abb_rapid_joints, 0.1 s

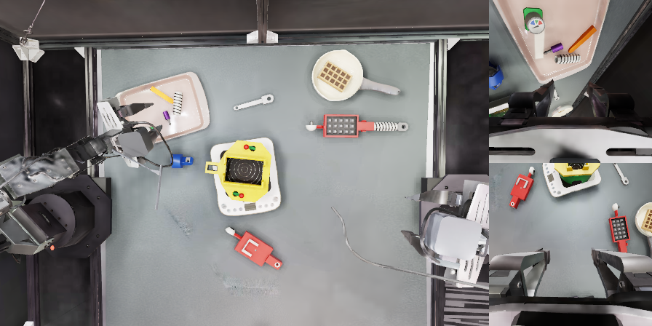R joints -9 -48 45 -1 62 1, 42 -254 236, 8 51 -86, 99 -17 -1, 53. L joints 46 -15 65 29 -9 9, 231 236 100, 48 -54 -69, 88 24 42, 45. Camera 149 -1 773, -3 6 -100, 0 -100 -6
T_ROB_R: MoveAbsJ [-8.6,-48.2,45.1,-1.2,62.3,1.5], vmax, fine, tool0;
T_ROB_R: g_MoveTo 53.0;
T_ROB_L: MoveAbsJ [46.0,-15.0,65.0,28.7,-8.6,8.9], vmax, fine, tool0;
T_ROB_L: g_MoveTo 45.4;

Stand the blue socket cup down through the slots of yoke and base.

T_ROB_R: g_MoveTo 54.5;
T_ROB_L: MoveAbsJ [51.7,-11.3,68.9,47.0,-26.6,-3.5], vmax, fine, tool0;
T_ROB_L: g_MoveTo 45.8;
